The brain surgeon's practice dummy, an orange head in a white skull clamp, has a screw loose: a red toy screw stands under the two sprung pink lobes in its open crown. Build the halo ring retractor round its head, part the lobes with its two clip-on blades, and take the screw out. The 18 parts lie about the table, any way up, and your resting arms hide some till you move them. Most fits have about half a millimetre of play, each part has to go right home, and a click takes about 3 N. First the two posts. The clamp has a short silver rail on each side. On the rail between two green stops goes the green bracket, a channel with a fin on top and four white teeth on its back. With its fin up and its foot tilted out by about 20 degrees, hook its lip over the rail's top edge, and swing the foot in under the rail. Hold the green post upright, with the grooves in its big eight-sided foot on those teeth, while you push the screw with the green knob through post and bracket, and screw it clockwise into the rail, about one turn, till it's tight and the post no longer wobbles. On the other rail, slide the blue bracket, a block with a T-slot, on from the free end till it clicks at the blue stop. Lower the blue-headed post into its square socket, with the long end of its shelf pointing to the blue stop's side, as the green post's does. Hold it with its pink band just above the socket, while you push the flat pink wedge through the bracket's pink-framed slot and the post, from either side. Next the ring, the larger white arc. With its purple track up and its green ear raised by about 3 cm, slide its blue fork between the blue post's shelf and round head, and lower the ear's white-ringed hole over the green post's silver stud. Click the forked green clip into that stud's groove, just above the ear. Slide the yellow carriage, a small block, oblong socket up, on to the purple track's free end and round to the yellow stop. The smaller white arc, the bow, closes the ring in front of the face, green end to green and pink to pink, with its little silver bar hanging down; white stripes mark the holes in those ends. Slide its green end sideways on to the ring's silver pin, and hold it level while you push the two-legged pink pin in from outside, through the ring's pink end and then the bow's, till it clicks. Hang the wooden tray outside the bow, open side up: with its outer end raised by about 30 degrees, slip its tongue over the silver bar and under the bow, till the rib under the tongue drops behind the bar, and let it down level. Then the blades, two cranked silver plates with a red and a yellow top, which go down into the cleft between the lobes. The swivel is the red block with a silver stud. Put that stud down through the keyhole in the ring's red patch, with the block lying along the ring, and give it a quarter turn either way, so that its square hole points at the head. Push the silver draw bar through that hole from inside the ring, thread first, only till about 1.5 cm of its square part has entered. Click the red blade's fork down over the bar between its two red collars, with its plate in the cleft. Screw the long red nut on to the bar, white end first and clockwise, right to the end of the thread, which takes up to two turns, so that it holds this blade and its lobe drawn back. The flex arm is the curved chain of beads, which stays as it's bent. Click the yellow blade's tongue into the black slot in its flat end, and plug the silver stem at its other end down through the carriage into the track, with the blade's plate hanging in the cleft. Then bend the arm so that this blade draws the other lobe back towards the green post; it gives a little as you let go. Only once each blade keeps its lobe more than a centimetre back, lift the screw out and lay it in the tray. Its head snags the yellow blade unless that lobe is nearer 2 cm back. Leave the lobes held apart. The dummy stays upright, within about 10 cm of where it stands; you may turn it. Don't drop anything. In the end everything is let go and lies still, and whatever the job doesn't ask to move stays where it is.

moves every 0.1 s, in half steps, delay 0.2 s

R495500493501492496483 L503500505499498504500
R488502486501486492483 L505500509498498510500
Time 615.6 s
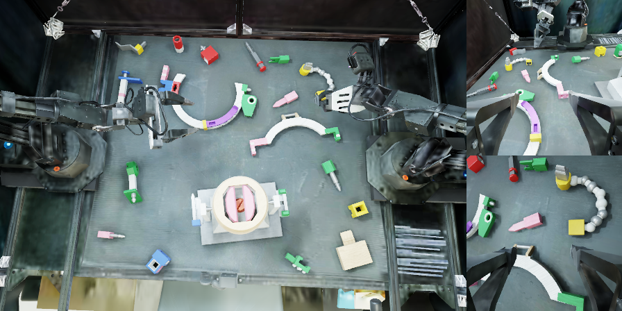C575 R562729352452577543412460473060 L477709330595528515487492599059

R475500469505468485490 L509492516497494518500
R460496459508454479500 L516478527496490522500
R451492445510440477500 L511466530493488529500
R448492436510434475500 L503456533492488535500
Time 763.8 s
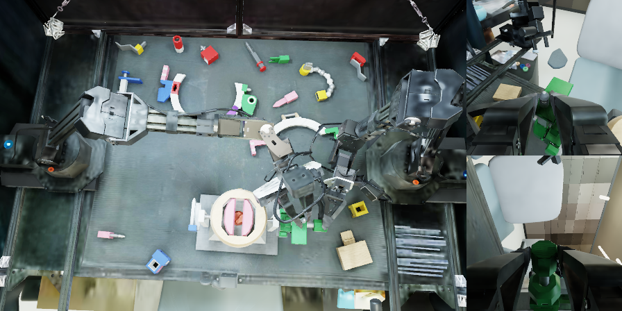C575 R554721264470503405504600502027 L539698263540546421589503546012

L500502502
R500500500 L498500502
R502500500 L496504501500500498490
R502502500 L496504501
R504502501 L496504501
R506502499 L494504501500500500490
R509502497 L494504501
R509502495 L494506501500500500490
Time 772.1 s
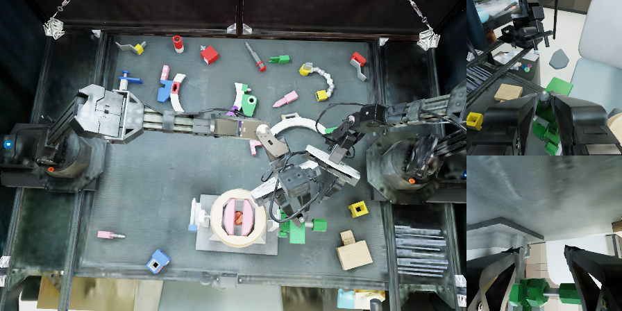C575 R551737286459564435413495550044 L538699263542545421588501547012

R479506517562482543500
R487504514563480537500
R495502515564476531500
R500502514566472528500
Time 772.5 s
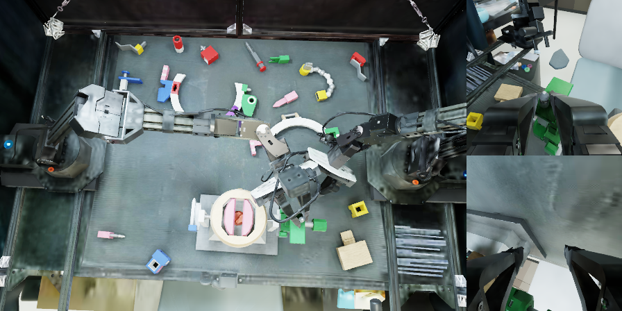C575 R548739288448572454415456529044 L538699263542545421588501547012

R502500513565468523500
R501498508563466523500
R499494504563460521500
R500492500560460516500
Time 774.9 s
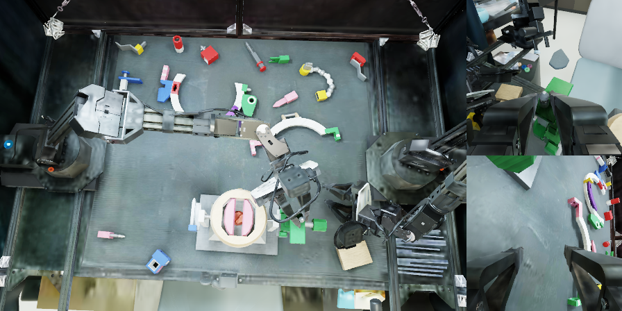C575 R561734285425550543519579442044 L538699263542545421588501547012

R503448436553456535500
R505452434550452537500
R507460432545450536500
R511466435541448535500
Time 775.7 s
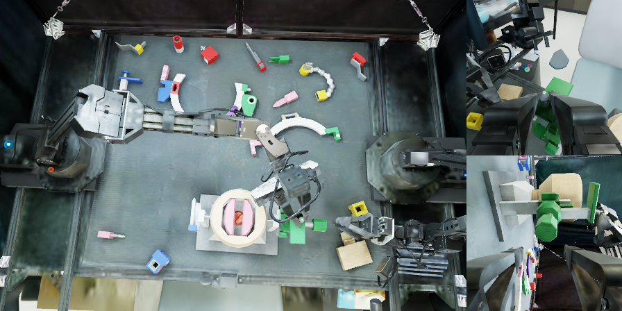C575 R563723267401504510503600497044 L538699263542545421588501547012

R486490502
R491490505
R495492503
R497492504
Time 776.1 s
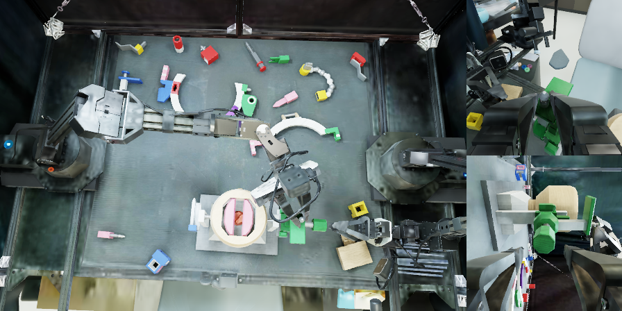C575 R560723265400501505501600500044 L538699263542545421588501547012

R497492504
R497490504
R495490503
R497490504
R497490504
R497490504
R497490504
R497492504
R497490504
R497494504
R497494504
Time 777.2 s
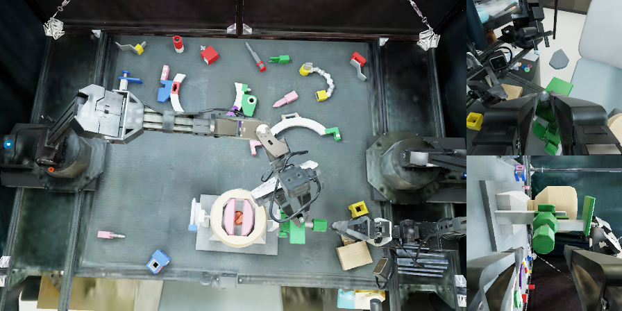C575 R560723265400500505500600500044 L538699263542545421588501547012

R497494504
R497494504
R497494504
R497494504
R497494504
R498496502
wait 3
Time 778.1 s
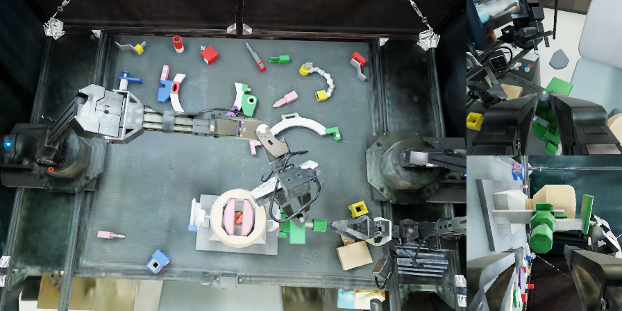C575 R560722266400499506499600500044 L538699263542545421588501547012

hold
R494498499
R488498500
R488500500
R486500500
R486500500
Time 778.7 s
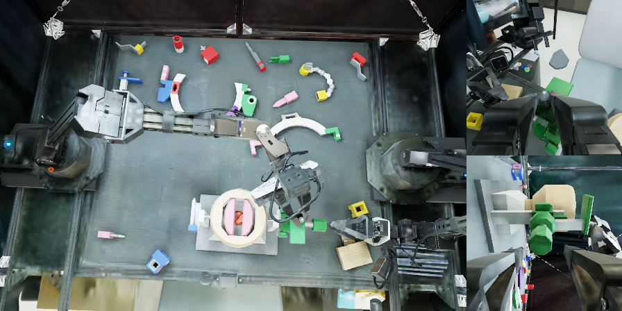C575 R559722266400499506499600499044 L538699263542545421588501547012

R486500502
R486500500
R484500499
R486500500
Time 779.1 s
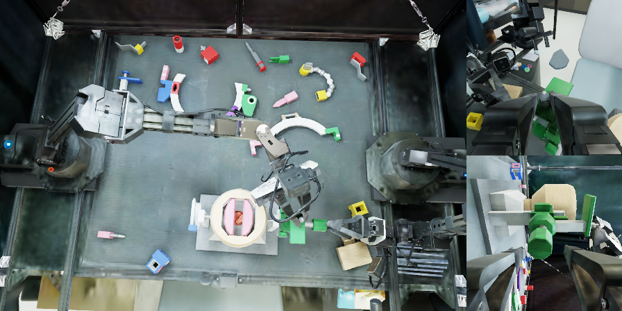C575 R556722266400499506498600499044 L538699263542545421588501547012

R484500499
R484500497
R486500498
R492500499
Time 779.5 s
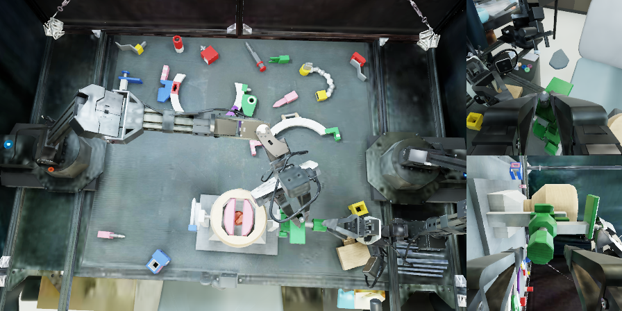C575 R553722267400499506499600499044 L538699263542545421588501547012

R496498497
hold
hold
hold
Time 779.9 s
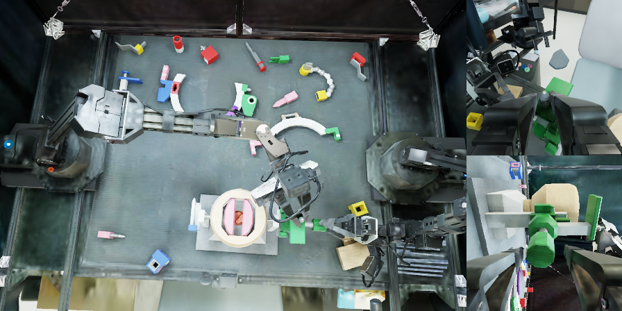C575 R552722267400499506499600499044 L538699263542545421588501547012

hold
hold
hold
hold
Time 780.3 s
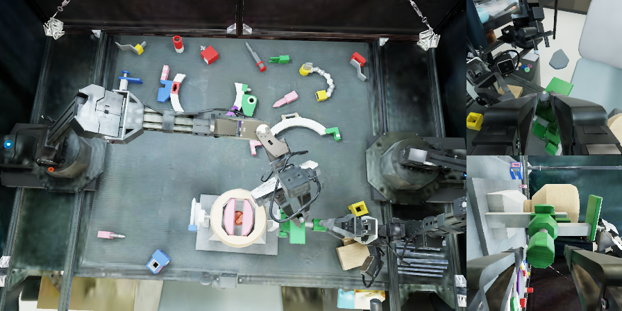C575 R552722267400499506499600500044 L538699263542545421588501547012

hold
R500500498500500500460
R500500498500500500460
R500500498500500500469
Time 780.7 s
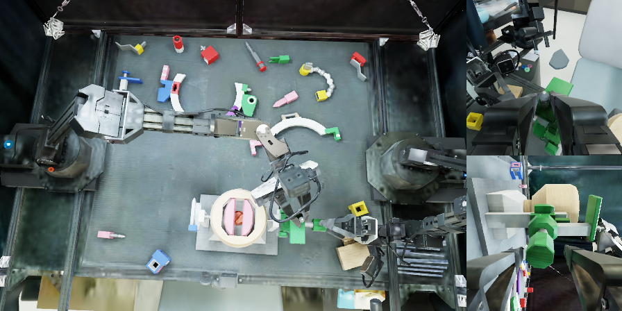C575 R552722267400499506499600500038 L538699263542545421588501547012

R500500498500500500473
R500500498500500500473
R500500498498500500473
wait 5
R500500498471500501490
R498500500445500503490
R496500499428500504490
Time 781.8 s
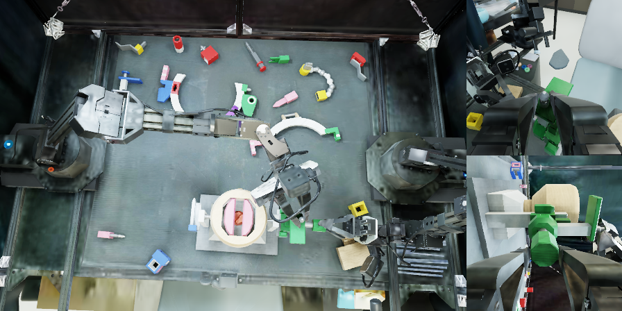C575 R552722267400499506499600497028 L538699263542545421588501547012

R492500499426498506490
R490498500426498506490
R490498498426498506490
R494498499426498504490
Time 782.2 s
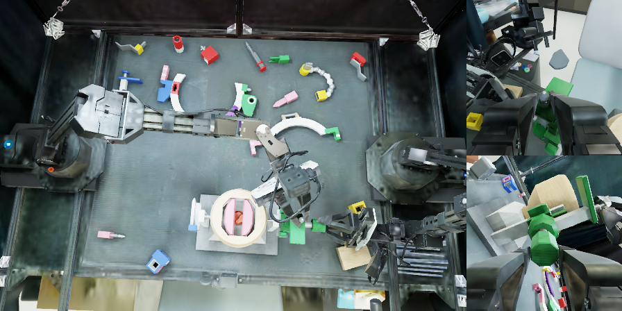C575 R552722266400500506497590456028 L538699263542544421588501547012

R496498499426498504490
R496496499426498506490
R498498502428498506490
R498496502428498506490
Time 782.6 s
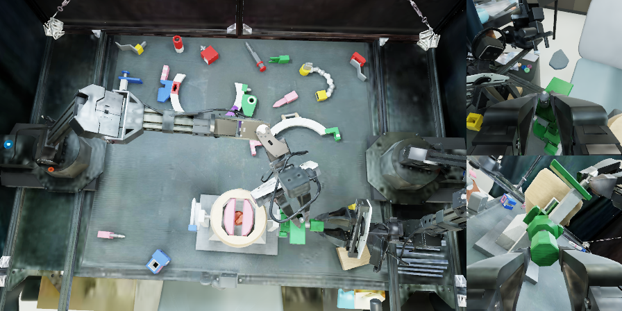C575 R550723266400501506496559419028 L538698263542544421588501547012

R498494500428498506490
R500494502428496506490
R500494502428496506490
R500494502428498506490
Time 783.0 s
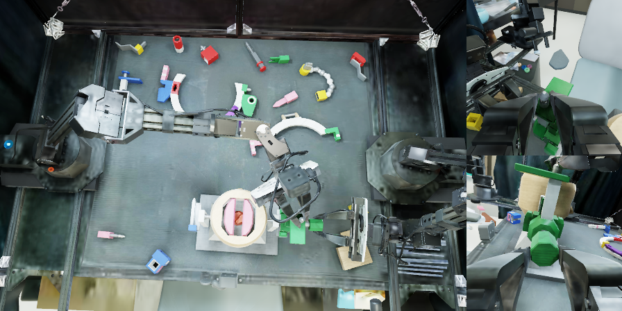C575 R550723265400501506494515401028 L538698263542544421588501547012

R497496504430498506490
R497494504430498506490
R497494504430498506490
R497496504430498506490
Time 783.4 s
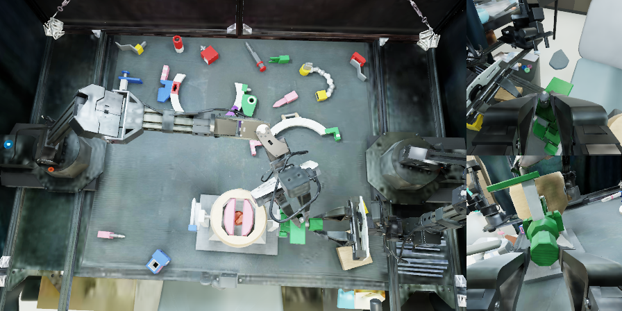C575 R550722265400501505495467406028 L538698263542544421588501547012

R499496504430498506490
R499496506430500506490
R499496508432500507490
R499498508432498507490
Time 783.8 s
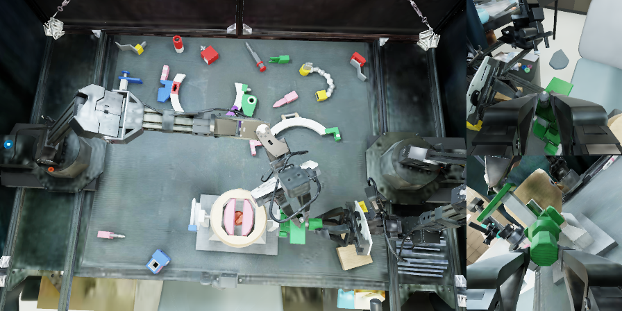C575 R549722264400501504496427432028 L538698263542544421588501547012

R499498508434498507490
R497498508436500507490
R499500508436500507490
R499500508434500507490
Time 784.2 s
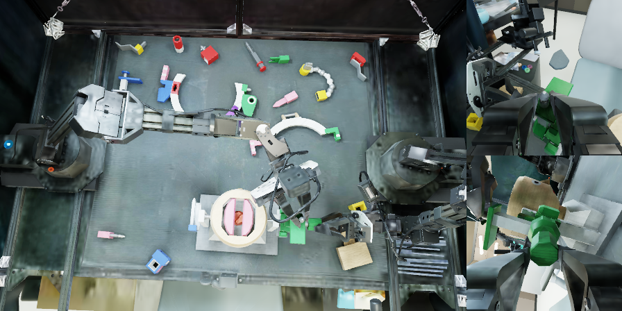C575 R549721264400500504498403475028 L538698263542544421588501547012

R499500508434500505490
R497500508434500505490
R494500509434500505490
R494502509463500504490
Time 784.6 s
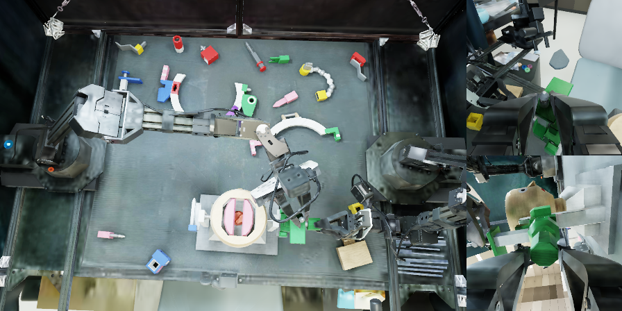C575 R549721265400500504501402522028 L538698263542545421588500547012

R496502510489500502490
R498502510
R498502510506502501490
R500500500500500500490
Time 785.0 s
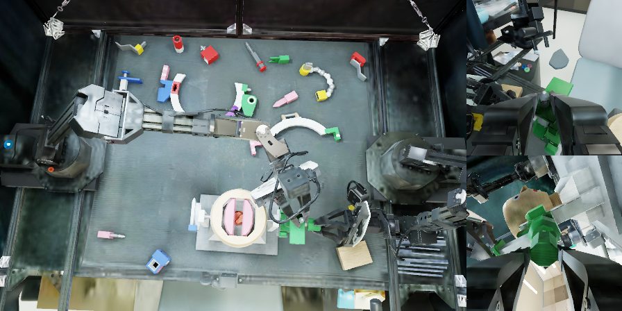C575 R549721265400500504502411546027 L538698263542545421588500547012

hold
hold
hold
hold
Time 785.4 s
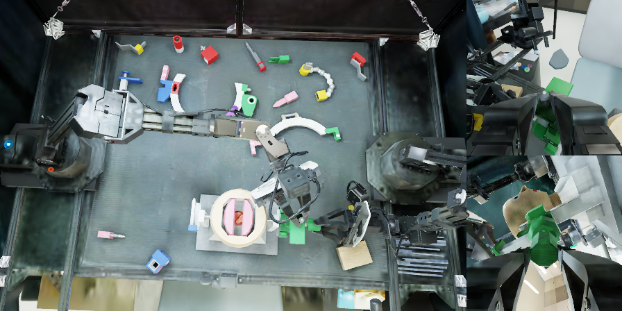C575 R549721265400500504502412547027 L538698263542545421588500547012

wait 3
R500500502502500500519
R500500502502500500519
R500500502502500500516
hold
hold
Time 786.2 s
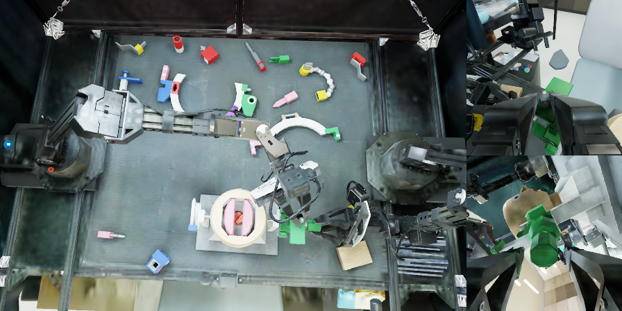C575 R549720265400500503502411546045 L538698263542544421588501547012

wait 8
R500502500545502498500
R500502500590502495500
R500502502612502495500
R500500500617500494500
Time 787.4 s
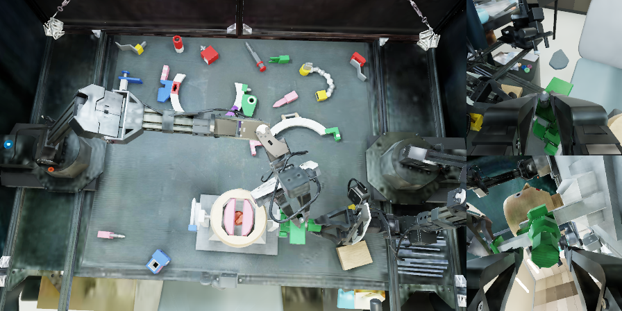C575 R549721265400500504501404529045 L538698263542544421588501547012

R500498500617500494500
R500496500617500494500
R500498500616500496500
R500498500616500496500
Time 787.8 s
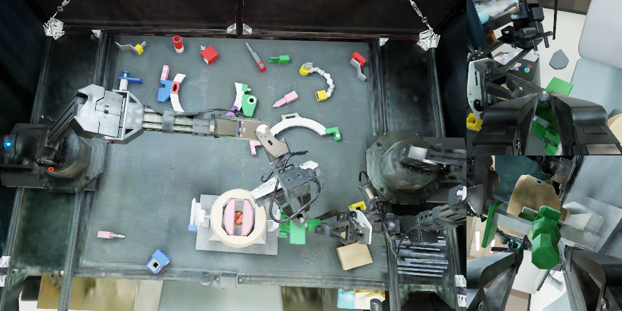C575 R549721265400500504498416446045 L538698263542544421588501547012

R500498500617502494500
R500498498617502494500
R499498496614500495500
R499498494612500495500
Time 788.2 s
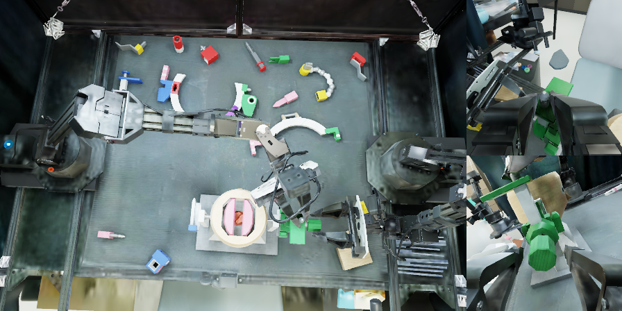C575 R549722266400501504496471404045 L538698263542545421588501547012

R499498492612500495500
R500498490614500495500
R500500490614500495500
R499500492613500493500
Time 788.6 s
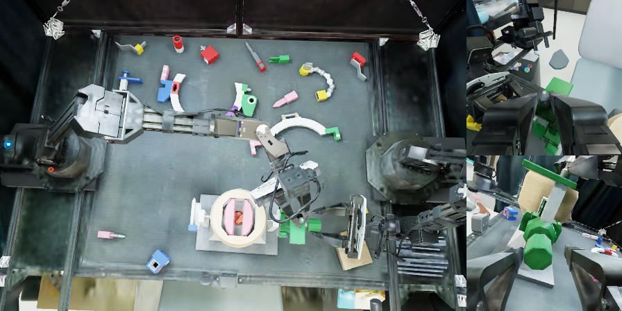C575 R548722267400501505496555417045 L538698263542545421588501547012

R500500490613500493500
R500502490612500495500
R500502490612500495500
R499502492612500495500
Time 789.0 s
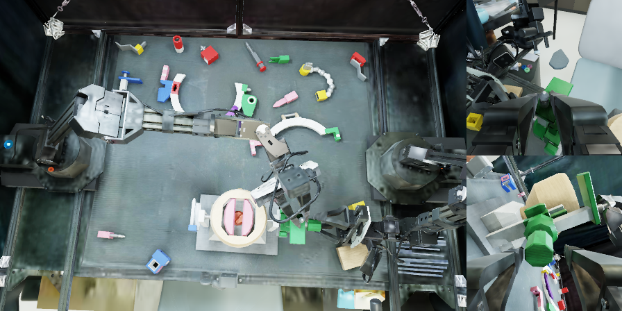C575 R548722268400500506499596471045 L538698263542545421588501547012

R499500492567500497500
R500500490524500500500
R500500490
R500500490
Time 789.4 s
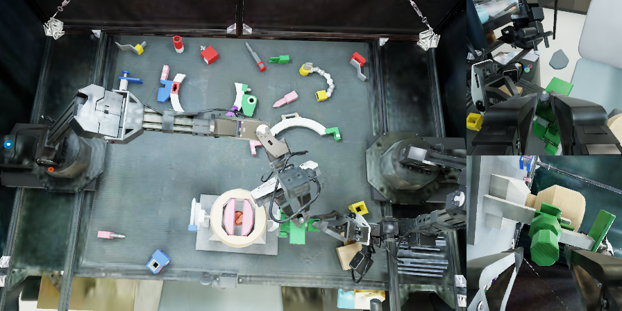C575 R548722268400500506502595531045 L538698263542545421588501547012

R499500492
R499500492
R501502494
hold
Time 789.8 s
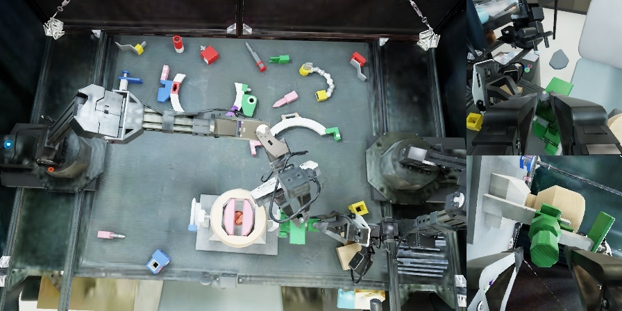C575 R548722267400499506501595531045 L538698263542545421588501547012

hold
hold
R501498496
R501498496
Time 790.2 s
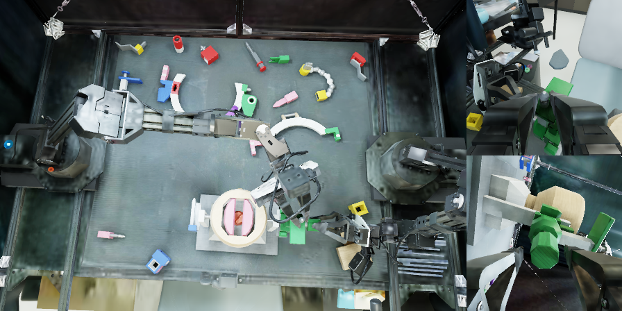C575 R548722267400499506501595530045 L538698263542545421588501547012

hold
hold
R500500498498498500460
R500498498498498500460
R500500498498500500469
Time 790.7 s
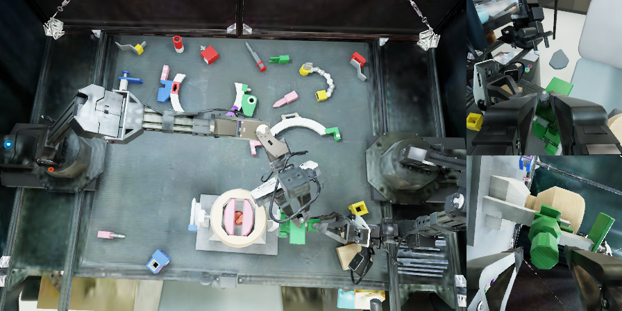C575 R548722267400499506501595530038 L538698263542545421588501547012

R500498500500500500474
R500498500500500500474
R500500500500498500474
hold
R500498500
R500498500
R500500498
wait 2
R500498500465498500490
R500498500431498502490
R500498500410498505490
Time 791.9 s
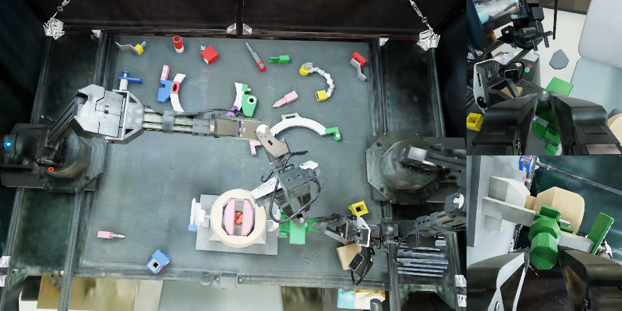C575 R548722267400499506501597523028 L538698263542545421588501547012

R500498500408498505490
R496498499408498505490
R496498499406498504490
R492496501406498506490
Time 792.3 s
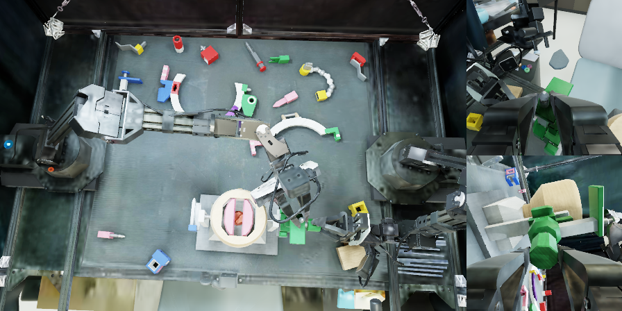C575 R548722266400500506499596473027 L538698263542544421588501547012

R494494501406498506490
R496494501406498504490
R498494502406498506490
R497494504406498506490
